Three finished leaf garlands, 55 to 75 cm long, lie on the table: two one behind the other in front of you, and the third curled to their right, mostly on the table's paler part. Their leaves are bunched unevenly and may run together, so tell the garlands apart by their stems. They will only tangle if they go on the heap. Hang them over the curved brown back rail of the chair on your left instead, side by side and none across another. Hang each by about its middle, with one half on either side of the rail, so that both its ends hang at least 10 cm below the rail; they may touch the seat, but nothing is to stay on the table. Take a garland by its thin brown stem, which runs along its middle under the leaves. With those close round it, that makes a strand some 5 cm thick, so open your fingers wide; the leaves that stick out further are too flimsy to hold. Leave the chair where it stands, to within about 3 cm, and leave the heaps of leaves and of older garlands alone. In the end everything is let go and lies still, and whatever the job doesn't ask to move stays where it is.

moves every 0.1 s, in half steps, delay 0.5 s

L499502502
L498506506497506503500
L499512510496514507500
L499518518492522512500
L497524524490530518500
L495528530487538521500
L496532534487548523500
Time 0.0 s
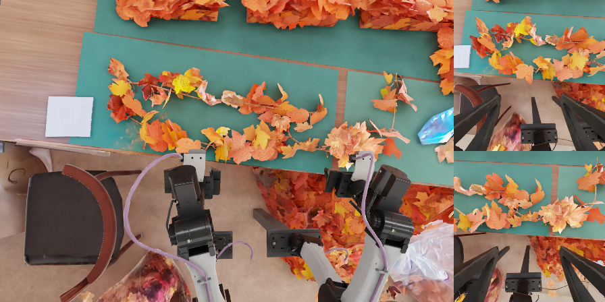C584 R600701246501589546600501497090 L492698247501587550600500498090

L495534538486556525500
L496534541487562528500
L497536543487568528500
L499542544485572529500
L499546544484576526500
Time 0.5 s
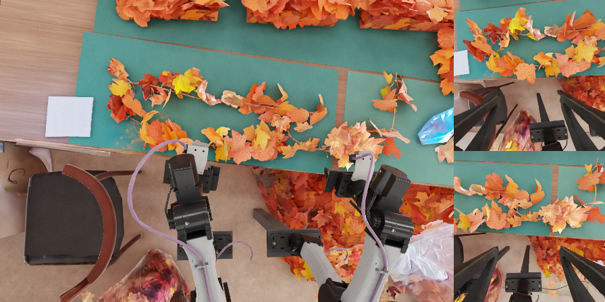C584 R600701246501589546600501497090 L491704251502591542599506484090

L500552542484580526500
L499554537482582524500
L500556534483582522500
L501556532482582518500
L502558528483580516500
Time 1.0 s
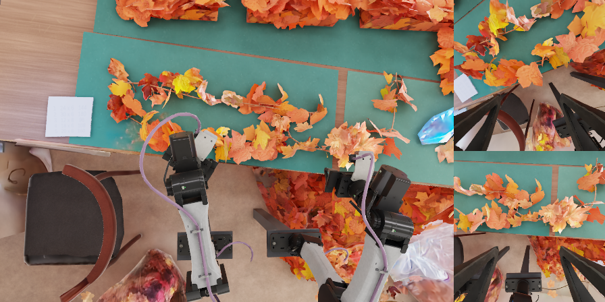C584 R600701246501589546600501497090 L490715258502596529584514448090

L503556524482578511500
L504554520483574509500
L505550516483570507500
L507544512484564505500
L506538508486556504500
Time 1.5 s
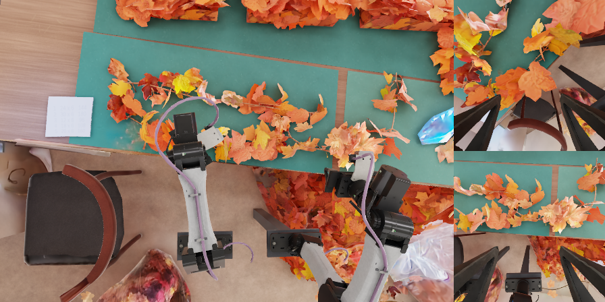C584 R600701246501589546600501497090 L490729266502599515548512413090

L506530506487548502500
L506522502489538501500
L504514499491528501500
L504504495492518500500
L504500495494510498500
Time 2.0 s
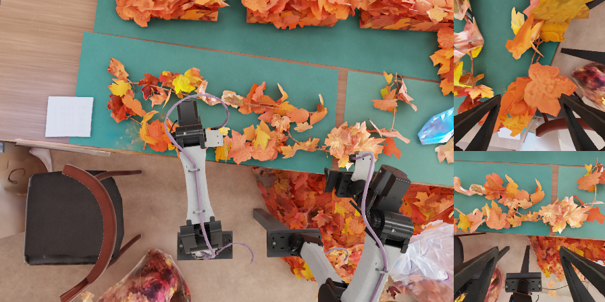C584 R600701246501589546600501497090 L490741270501600504509504400090

L504498493494506498500
L505500491494504498500
L505500491492504498500
L505500491492502498500
L505500491492502498500
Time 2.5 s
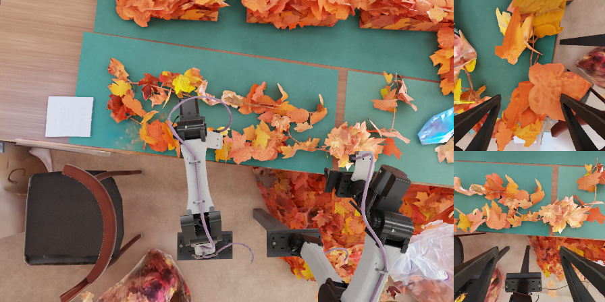C584 R600701246501589546600501497090 L490745271499600501490501400090

L505500489494502498500
L505500491
L504500495
L503500497
hold
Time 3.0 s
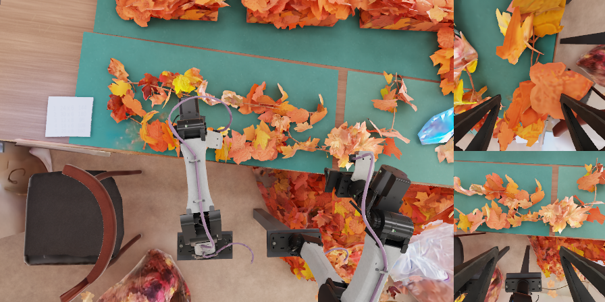C584 R600701246501589546600501497090 L490745272499600500489500401090

hold
hold
L498528501
L493558504
L491562503
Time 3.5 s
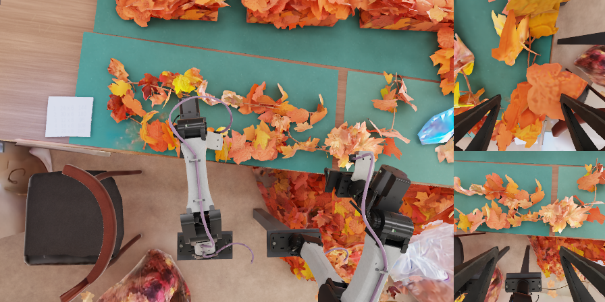C584 R600701246501589546600501497090 L490745271500600498488498401090

L489574507
L488576513
L488560511
L488558513
L490552514506498500500
L491552510
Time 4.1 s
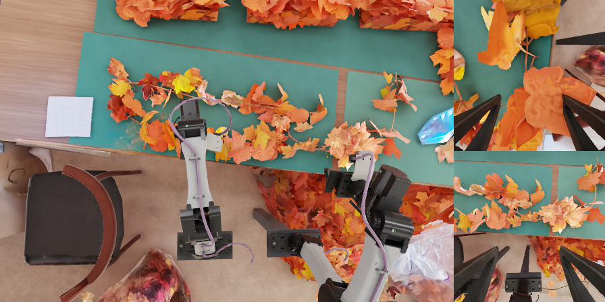C584 R600701246501589546600501497090 L491751270500600496487496401090

L490550505
L490542505
L490534505
L493532504
L493530502
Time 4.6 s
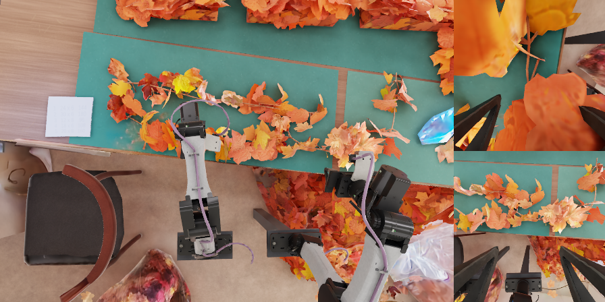C584 R600701246501589546600501497090 L490762270500600497486497401090

L492530498
L492526498
L492522498500498500495
L492518498500496500495
L492516498500496500492
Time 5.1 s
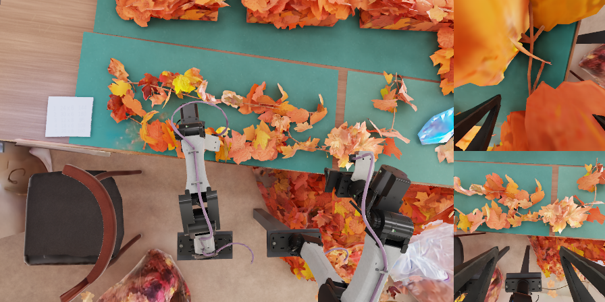C584 R600701246501589546600501497090 L490768271500600498486498401090

L493516496500496500492
L493516496500496500492
L494518494498498499492
L493514496498498499492
L496508499500498500492
